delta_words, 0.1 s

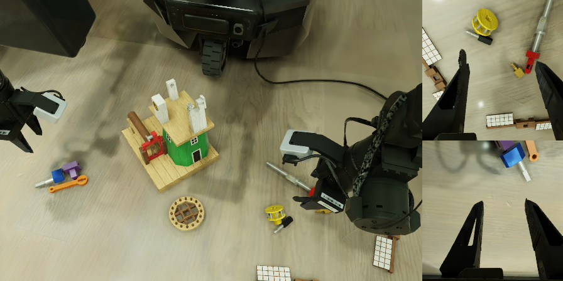R -376 516 366, 1 100 -5, -11 -5 -99, 41. L 181 494 240, -24 95 17, 44 -5 90, 62. Camera 642, 0 82 58, 100 0 0

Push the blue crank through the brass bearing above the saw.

R right 5 down 13 near 4 ccw 5 close 1 L left 7 down 11 tipaway 1 cw 6 tipleft 1 close 1
